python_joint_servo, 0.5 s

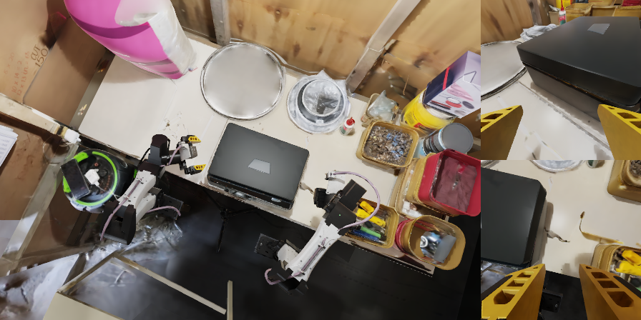R joints -17 74 81 -79 -11 -30, 257 -325 241, 36 10 -93, 26 -97 0, 41. L joints 6 59 15 3 54 35, 244 171 108, 53 -76 -39, -82 -57 0, 94. Camera 57 -75 1419, 17 7 -98, 37 -93 0
right.servo_j([-0.295, 1.295, 1.420, -1.375, -0.189, -0.519])
right.gripper.move(0.041)
left.servo_j([0.097, 1.023, 0.257, 0.053, 0.939, 0.604])
left.gripper.move(0.094)

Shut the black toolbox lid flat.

right.gripper.move(0.040)
left.servo_j([0.114, 0.995, 0.236, 0.035, 0.963, 0.625])
